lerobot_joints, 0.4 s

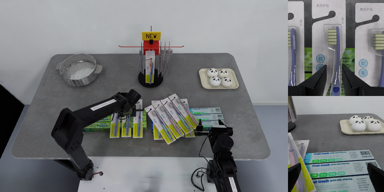R joints 3 2 0 -12 3 2, 239 -304 112, 97 -2 -26, -2 -100 -3, 92. L joints -37 97 65 -42 -14 -38, 307 120 61, 34 3 -94, 5 -100 -1, 20. Camera -153 3 918, 56 3 -83, 2 -100 -2
{"right_j1.pos": 3.5, "right_j2.pos": 1.9, "right_j3.pos": 0.4, "right_j4.pos": -11.6, "right_j5.pos": 3.1, "right_j6.pos": 2.2, "right_grip.pos": 100, "left_j1.pos": -37.1, "left_j2.pos": 96.6, "left_j3.pos": 65.2, "left_j4.pos": -42.2, "left_j5.pos": -14.1, "left_j6.pos": -37.5, "left_grip.pos": 22}

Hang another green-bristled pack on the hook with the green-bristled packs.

{"right_j1.pos": 3.5, "right_j2.pos": 1.9, "right_j3.pos": 0.4, "right_j4.pos": -11.6, "right_j5.pos": 3.1, "right_j6.pos": 2.2, "right_grip.pos": 100, "left_j1.pos": -43.9, "left_j2.pos": 86.5, "left_j3.pos": 62.5, "left_j4.pos": -42.6, "left_j5.pos": -22.6, "left_j6.pos": -37.8, "left_grip.pos": 0}
